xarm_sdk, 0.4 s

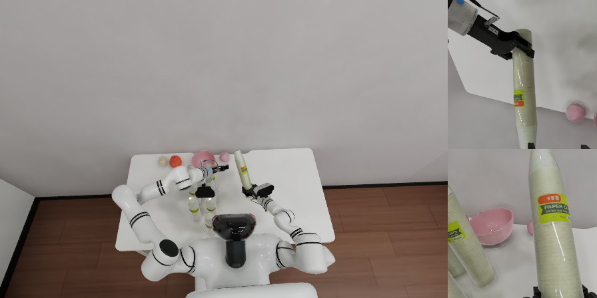R 408 -106 121, 71 41 -57, 40 -90 -16, 47. L 442 37 315, 52 -46 -72, 18 88 -43, 59. Camera -124 31 1406, 52 -1 -85, -5 -100 -2
right.set_servo_cartesian([408.5, -105.9, 121.3, -164.6, -53.7, 11.2])
right.set_gripper_position(671)
left.set_servo_cartesian([441.8, 37.1, 314.9, -149.3, 32.8, -173.9])
left.set_gripper_position(835)

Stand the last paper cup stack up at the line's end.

right.set_servo_cartesian([400.2, -86.1, 144.3, -170.6, -55.9, 15.6])
right.set_gripper_position(577)
left.set_servo_cartesian([454.3, 17.1, 307.9, -149.0, 30.9, -171.6])
left.set_gripper_position(850)
